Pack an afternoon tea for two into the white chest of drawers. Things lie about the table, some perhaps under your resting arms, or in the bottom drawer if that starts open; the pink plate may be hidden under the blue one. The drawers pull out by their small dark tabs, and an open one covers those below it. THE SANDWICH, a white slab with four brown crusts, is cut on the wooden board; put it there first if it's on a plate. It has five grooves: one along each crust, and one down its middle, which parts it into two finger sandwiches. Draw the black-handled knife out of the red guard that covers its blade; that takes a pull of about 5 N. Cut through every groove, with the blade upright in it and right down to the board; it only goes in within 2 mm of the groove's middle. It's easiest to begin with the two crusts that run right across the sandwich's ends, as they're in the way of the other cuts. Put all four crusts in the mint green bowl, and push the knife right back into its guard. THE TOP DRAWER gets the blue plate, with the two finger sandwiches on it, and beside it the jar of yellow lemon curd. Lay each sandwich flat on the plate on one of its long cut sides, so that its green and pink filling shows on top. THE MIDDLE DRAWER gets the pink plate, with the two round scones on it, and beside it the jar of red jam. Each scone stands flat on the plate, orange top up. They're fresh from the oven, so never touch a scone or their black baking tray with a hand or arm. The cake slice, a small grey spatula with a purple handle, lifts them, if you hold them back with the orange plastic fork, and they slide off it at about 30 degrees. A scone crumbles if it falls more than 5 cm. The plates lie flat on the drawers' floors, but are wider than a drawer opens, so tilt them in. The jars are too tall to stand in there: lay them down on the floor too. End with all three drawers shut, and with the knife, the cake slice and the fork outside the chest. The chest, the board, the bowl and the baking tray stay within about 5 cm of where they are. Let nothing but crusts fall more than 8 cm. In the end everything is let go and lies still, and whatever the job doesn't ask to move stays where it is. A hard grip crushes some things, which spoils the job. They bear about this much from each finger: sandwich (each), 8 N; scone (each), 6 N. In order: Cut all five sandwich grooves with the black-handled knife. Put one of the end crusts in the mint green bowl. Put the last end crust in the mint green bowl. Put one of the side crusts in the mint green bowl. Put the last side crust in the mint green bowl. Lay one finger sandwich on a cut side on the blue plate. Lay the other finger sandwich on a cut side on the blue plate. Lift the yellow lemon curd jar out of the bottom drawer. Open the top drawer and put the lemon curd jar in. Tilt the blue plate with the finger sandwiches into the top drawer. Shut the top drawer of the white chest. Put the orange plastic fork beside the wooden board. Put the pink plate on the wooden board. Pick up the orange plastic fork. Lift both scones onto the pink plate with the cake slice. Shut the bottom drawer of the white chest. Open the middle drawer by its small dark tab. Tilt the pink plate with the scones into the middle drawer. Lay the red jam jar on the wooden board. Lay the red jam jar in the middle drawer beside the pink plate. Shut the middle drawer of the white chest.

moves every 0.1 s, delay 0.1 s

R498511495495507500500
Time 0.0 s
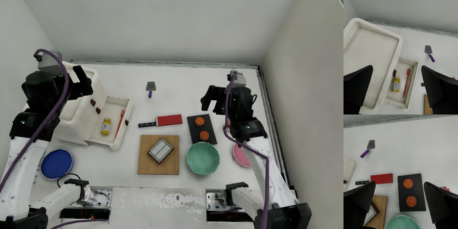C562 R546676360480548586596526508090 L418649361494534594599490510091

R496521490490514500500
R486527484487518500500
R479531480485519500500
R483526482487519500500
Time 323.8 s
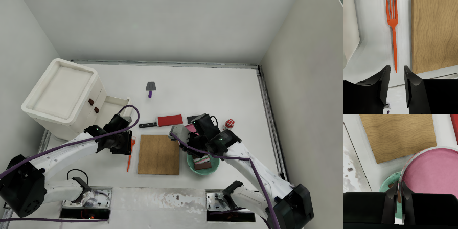C562 R520709316448585512526502597004 L455727320520595524598481490025

R449490502506469507497
R449490501505469508497
R446492503506470508497
R446494504506472509497
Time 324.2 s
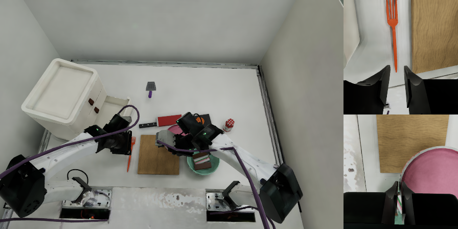C562 R510711315447585499502502600004 L455727320520595524598481490025

R456493504505479509497
R469499500503485508497
R481502499502491507497
R486505497501493506497
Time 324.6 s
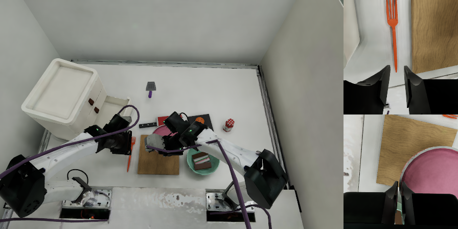C562 R500715315447584490483501598004 L455727320520595524598481490025

R489510494500494505497
R491512492498494503497
R491510492498494503497
R491506494499495504497
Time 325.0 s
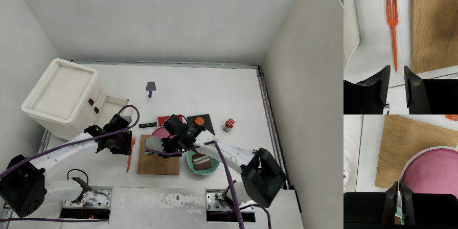C562 R498719314447584489480500598004 L455727320520595524598481490025

R491505495499495504497
R492505494499496504497
R492504494498496504497
R492503495498496504497
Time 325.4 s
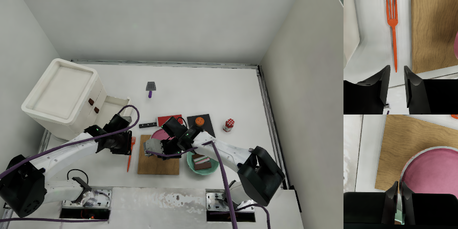C562 R498721314447584488479501598004 L455727320520595524598481490025

R493501496498496503497
R492499496499496504497
R492497496499496504497
R492497496499496504497
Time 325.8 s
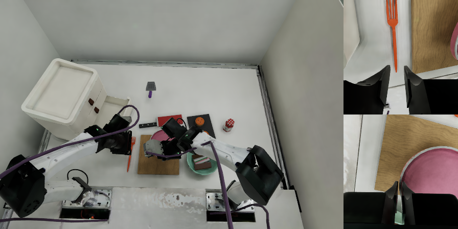C562 R498723313448584488479501598004 L455727320520595524598481490025

R493496496499496504497
R493496496499497504497
R494496497499497504497
R495497498499497503497
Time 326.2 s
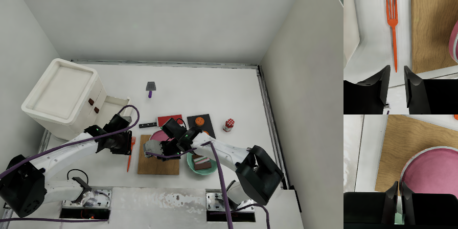C562 R497723313446583487478501597004 L455727320520595524598481490025

R497498499
R498498500
hold
hold
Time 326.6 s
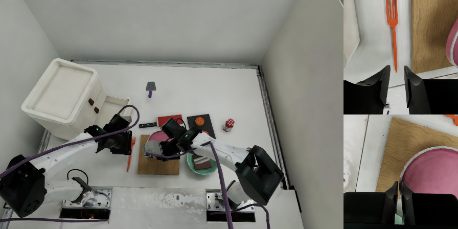C562 R496722312445582485475501597004 L455727320520595524598481490025

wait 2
R500499502
R500498502
R500498502
R500498501
R500498502
R498502503502498501497
R496507505503496503497
R497516505503494502497
R497523505503493502497
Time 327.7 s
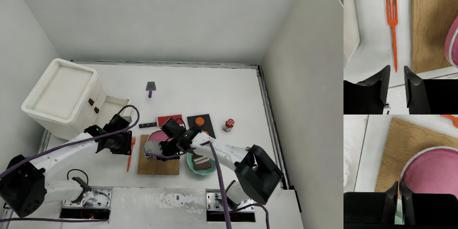C562 R495723312445582485473500596004 L455727320520595524598481490025

R502526500500495500497
R507527495498498498497
R509520494
R508514495
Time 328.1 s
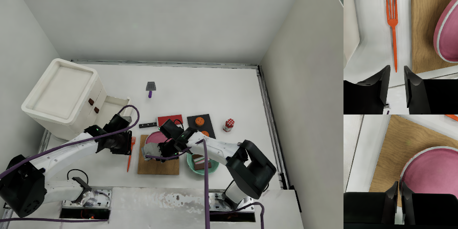C562 R495729313446582482468499595004 L455727320520595524598481490025

R505509497499500500514
R505507497499500500510
R506508496499500500508
R508509495
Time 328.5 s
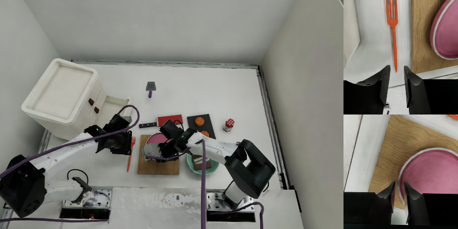C562 R494729313445582483468498595014 L455727320520595524598481490025

R509508495498501498500
R506505497
R503501499
hold
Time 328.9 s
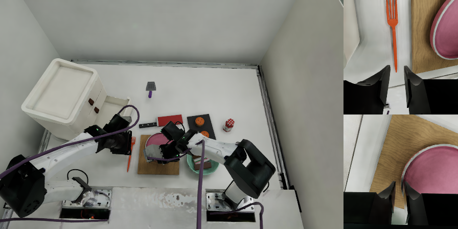C562 R496731312446582482468500595013 L455727320520595524598481490025

R507485496498500499500
R513470494498499498500
R512464498498500499500
R507460502500500500500
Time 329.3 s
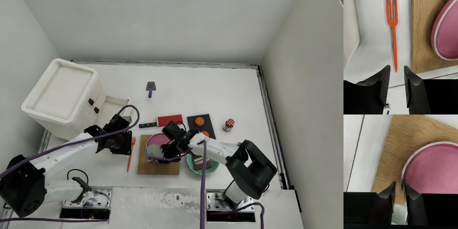C562 R498729312447583481468501595013 L455727320520595524598481490025

R502471503
R502484500
R503491498
R501491499
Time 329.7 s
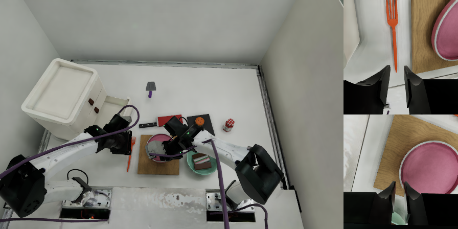C562 R499723313446582482469501595013 L455727320520595524598481490025

R500491500
R499491501
R498491501
R498492502
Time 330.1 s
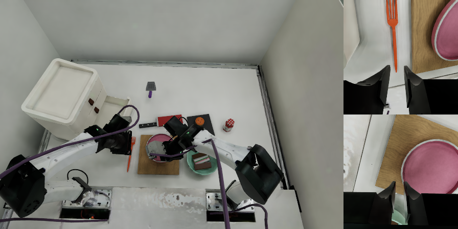C562 R499722312447583481469502595013 L455727320520595524598481490025

R499495501
R500498500
hold
hold
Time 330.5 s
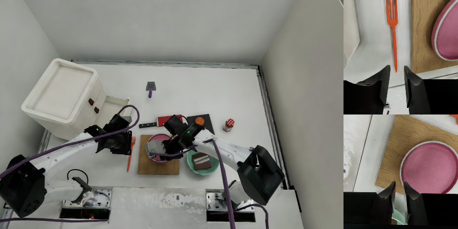C562 R499720313447582481468501595013 L455727320520595524598481490025

hold
R498506500501496497500 L486499492501501502500
R497510501502492493500 L473498485502502505500
R497510501502492493500 L473497484501502505500
R493511504504490491500 L466491482504503505500
R490511504506488489500 L462487482506504506500
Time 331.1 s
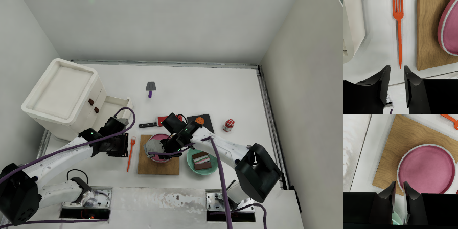C562 R498720314448583480465500594013 L452726318520594526598482489025

R487509506507486489500 L458487479506504506500
R484509509509485488506 L455483480508505506500
R486510509509484487506 L454483482509507506500
R490511506509485488505 L458488483506507506500
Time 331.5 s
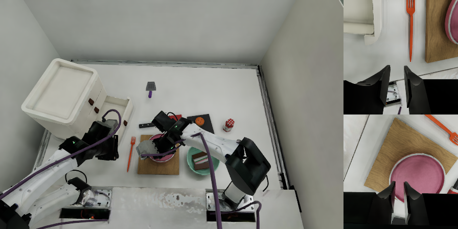C562 R492719316454586479454497589013 L443720315521591535598483487025

R490512505509485488500 L461484487508509505500
R491513504509485488500 L464482492509510504500
R489512505508485488500 L469480495509511503500
R487513504508485488506 L470477501511511502500
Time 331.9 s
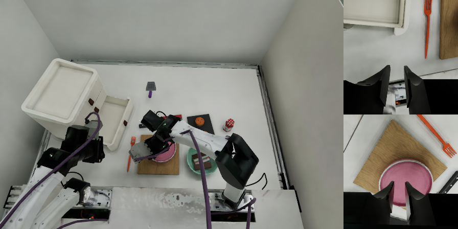C562 R485719318462590480440493580018 L428713314517586548598489485025

R489513503508484487506 L473472506514513502500
R490513502508485487500 L474470511516512501500
R490514501509484488500 L474470515515512501500
R491514500509484488500 L475471518515512501500
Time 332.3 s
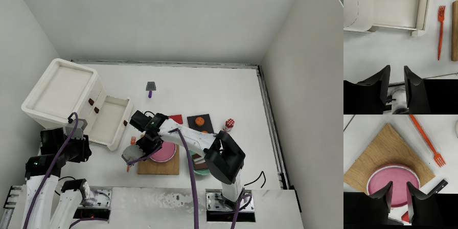C562 R479719320470593481429491570024 L416707315514581557599493485025

R491515500509484488500 L473472521514511500500
R490515500508484487505 L473473524514510501500
R491515499508483487505 L474471527516509501500
R493516498509483486500 L474469529517508502500
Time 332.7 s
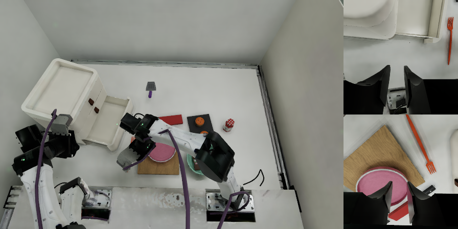C562 R473719320477596484419490558026 L405702320514576564599495485025

R492517496510480485500 L474470527516505502500
R490517495511477484500 L475473524513503502500
R487518495511476483505 L485479518510503502500
R488520494511475483505 L494483513508504502500
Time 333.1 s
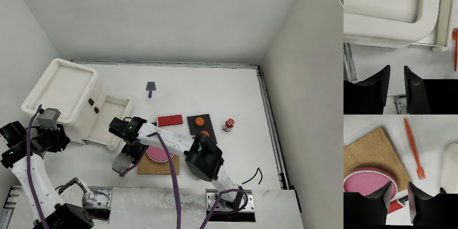C562 R466720320485598488410491542029 L396698325513571569599496485025

R489520494510478485506 L500484509508504502500
R491519494510480487500 L502482506509504503500
R492517496509484489500 L502481506509504504500
R495514498508488490500 L502481506509504504500
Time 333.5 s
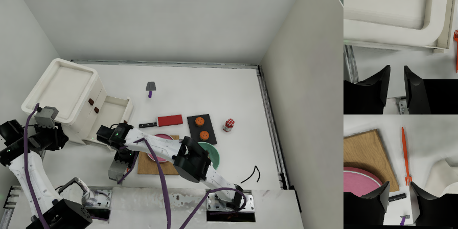C562 R459723318493599493403495524035 L395697327514570570599496485025

R498516498507491492500 L501484506507504503500
R501518497506493492500 L501486506506503502500
R502519496505494493500 L501487506506503501500
R500521496504495493500 L501487506506503501500
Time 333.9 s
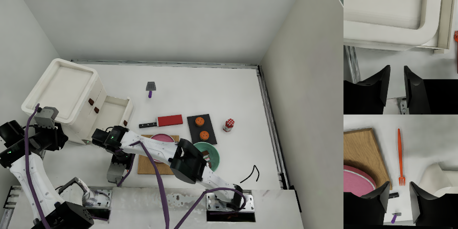C562 R456723317495600497401495515035 L395696326513569571599498484025

R498523496504496494500 L501487506506503501500
R497524496505496494500 L501488505505503501500
R497520497505496495500 L500492504504502501500
R498516498505497496500 L500496502
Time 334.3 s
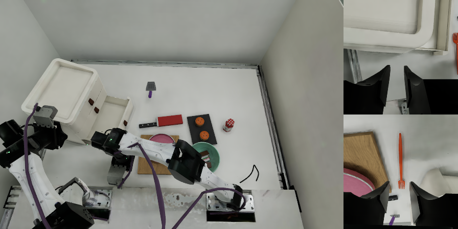C562 R455725316497600496401497513035 L395694327514567573598499483025

R499514500505497496500
R500514501504498496500
R501514501504498496500
R501514500504498496500
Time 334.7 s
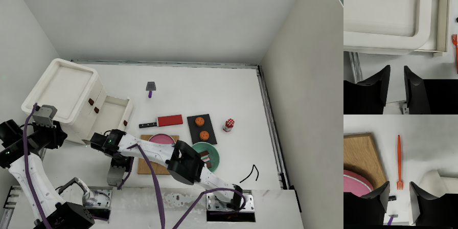C562 R455726316497600497401497511035 L395693328514565575598500481025

R501513500504499496500
R502511499503499496500
R502507499
R502502501
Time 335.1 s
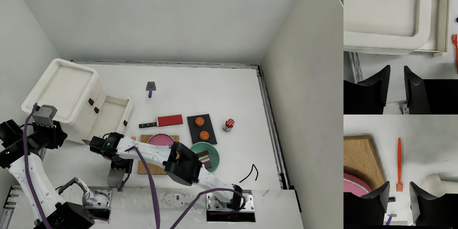C562 R454729315500600500400500509035 L395693328514565575598500481025

R502499501
R502498501
R501498500
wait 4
R500498501
R500498501
R500498501
R498508502500501502500
R497516503500501503500
R496522504500501503500
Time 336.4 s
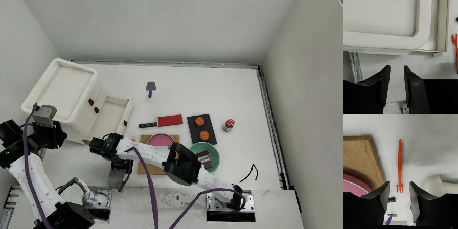C562 R454731315501600501400501509035 L395693328514565575598500481025

R496517503500501503500
R496513502500501503500
R500514502499501501500
R503514501
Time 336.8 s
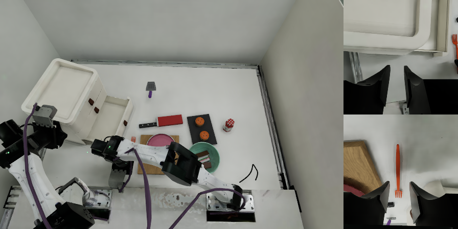C562 R454735316499600502400499509035 L395693328514565575598500481025

R503513501
R502514501
R503516501
R502514501
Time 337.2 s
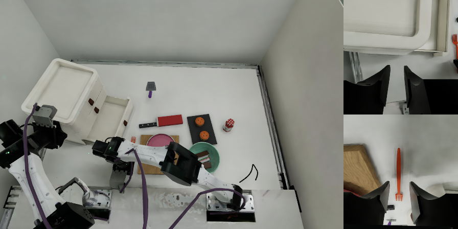C562 R454737315499600502400499509035 L395693328514565575598500481025

R503515502
R503516502498501498500
R504515502
R504514501
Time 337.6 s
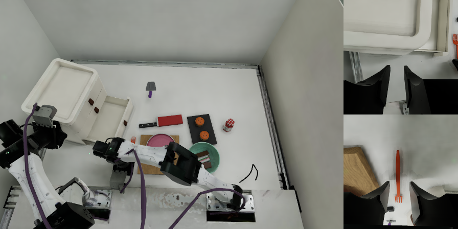C562 R454738316498600502400498509035 L395693328514565575598500481025

R503511501
R502508501
R502507502
R502507502
R502507501
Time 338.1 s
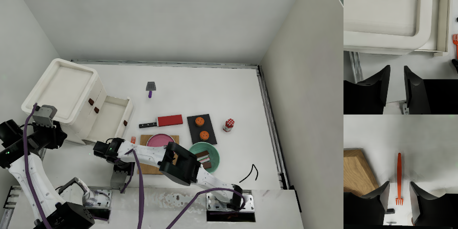C562 R454740316500600501400500509035 L395693328514565575598500481025

R501505500
R499502499
R499501498
R499501498
R499501498
R499501499
R499501499
R499501498
hold
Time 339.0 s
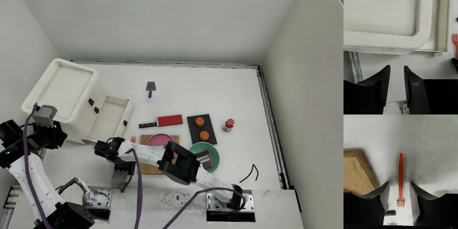C562 R455741316501600501400501510035 L395693328514565575598500481025

hold
hold
R499501499500499500464
R499501499500500500464
R500501499500500500476
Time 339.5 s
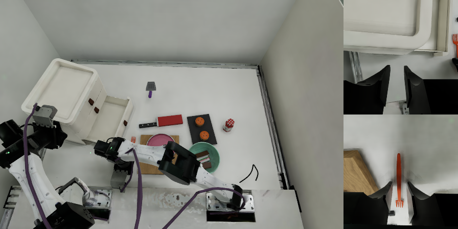C562 R454741316500600500400500510024 L395693328514565575598500481025

R502501500500500499494
R502501500501499499494
R502501500500500499494
R505487499
R508477498500500498494
R510468497
R511462497500500497494
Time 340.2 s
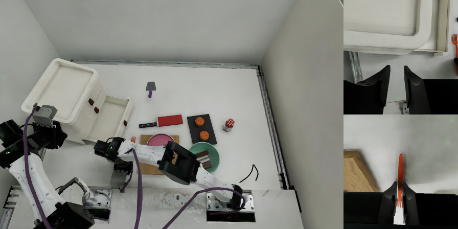C562 R455741316500600500400500510006 L395693328514565575598500481025

R508458499
R503460501
R502461503502501502494
R500462505503502503494
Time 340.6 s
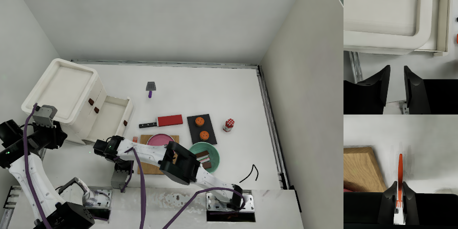C562 R457739315504600498401505510006 L395693328514565575598500481025

R497460507503503504494
R497462508503503505494
R499464508503504504494
R501467509503504504494
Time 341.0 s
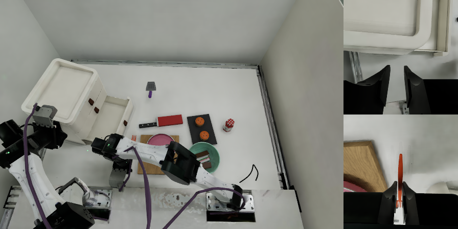C562 R456734315503600498401504511006 L395693328514565575598500481025

R501467510503504504494
R501470509503503504494
R501471507503503504494
R501473506503502503494
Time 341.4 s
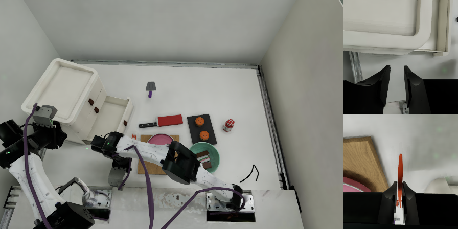C562 R456733316503600498401503512006 L395693328514565575598500481025

R501473505503502503494
R500473505503502503494
R500474505503502503494
R500476505503501503494
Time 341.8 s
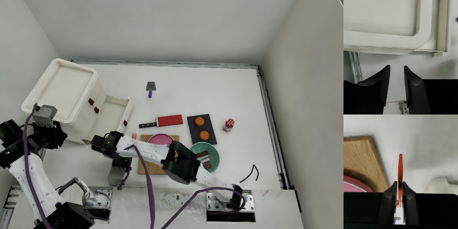C562 R456732317503600498401503513006 L395693328514565575598500481025

R501480505503501503494
R501485505503500503494
R501493504
R502502503
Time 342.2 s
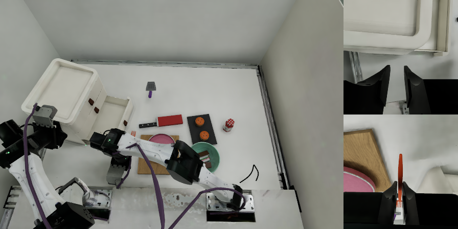C562 R455725317499600500401499514006 L395693328514565575598500481025

R502509501
R502511500
R500509500
R499508500
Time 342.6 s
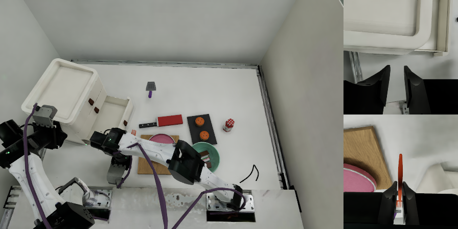C562 R456724318499600500401499514006 L395693328514565575598500481025

R499507500
R499506499
R499506499
R499505499
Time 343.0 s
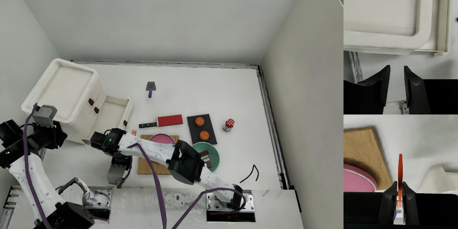C562 R456725318499600501401499514006 L395693328514565575598500481025

R499504499
R500504499
R508501507499509500494
R517498515499517501494
R524497522500525502494
R528492527501530503494
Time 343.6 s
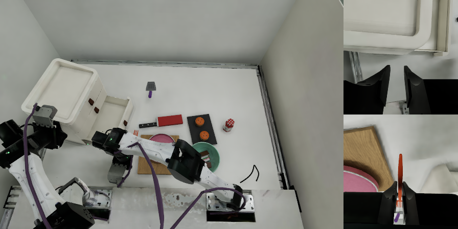C562 R459727319501600500402501521006 L395693328514565575598500481025

R525482527502531506494
R522473526504532509494
R522469525504531509494
R523471524504531509494
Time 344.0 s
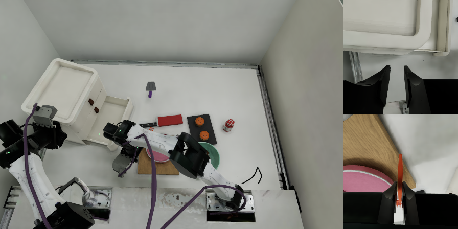C562 R469730327503600499412503547006 L395693328514565575598500481025

R523475525504530508494
R525478524503529507494
R521479521503526507494 L508489492497499498500
R518479519504523507494 L516478485494499495500
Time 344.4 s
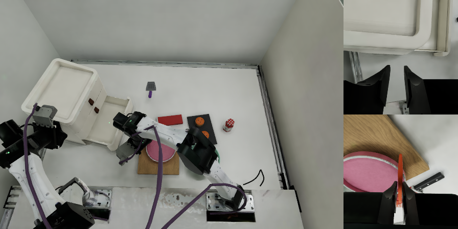C562 R477727333500600500426500567006 L395693328514565575598500481025

R515478517504521506494 L523467478491498493500
R508479512504515506494 L519469482493498494500
R508479513504515506494 L515468486494496495500
R511479514504516506494 L512467490495493497500
